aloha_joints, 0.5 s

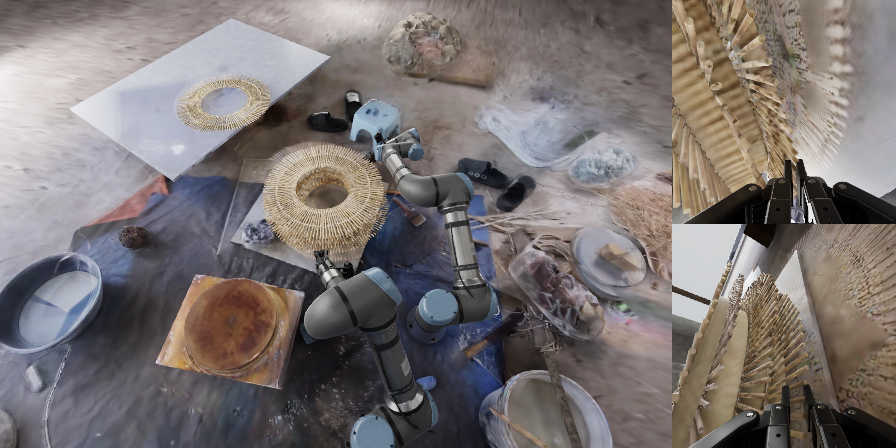R joints -138 -155 -46 -84 156 -42, 632 -756 71, 60 69 -40, 8 -55 -83, 16. L joints -118 -132 -124 51 87 113, 513 -220 73, 77 -47 -43, -15 52 -84, 8. Camera 73 271 1284, 31 -46 -83, -83 -55 -1
[-2.067, -2.305, -2.165, 0.883, 1.521, 1.969, 0.09, -2.401, -2.699, -0.808, -1.473, 2.718, -0.731, 0.18]

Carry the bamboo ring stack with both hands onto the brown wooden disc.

[-2.068, -2.369, -2.151, 0.933, 1.522, 1.968, 0.00, -2.402, -2.730, -0.809, -1.444, 2.718, -0.734, 0.00]
